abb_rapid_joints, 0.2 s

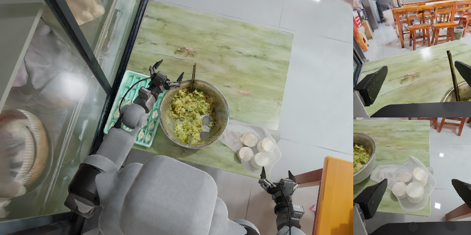R joints -115 78 73 133 20 -30 -42, 299 -327 244, 78 24 -58, 27 -96 -3, 100. L joints 77 -77 -29 -114 -11 21 4, 539 208 238, 95 -14 -28, -15 -99 -1, 100. Camera 45 3 1438, 24 8 -97, 39 -92 2
T_ROB_R: MoveAbsJ [-114.9,77.6,73.1,133.4,19.9,-29.8,-41.9], vmax, fine, tool0;
T_ROB_R: g_MoveTo 100.4;
T_ROB_L: MoveAbsJ [77.3,-77.3,-29.1,-113.7,-10.7,20.7,4.2], vmax, fine, tool0;
T_ROB_L: g_MoveTo 100.4;

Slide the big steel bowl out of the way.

T_ROB_R: MoveAbsJ [-114.7,77.1,73.1,133.0,20.5,-30.3,-42.4], vmax, fine, tool0;
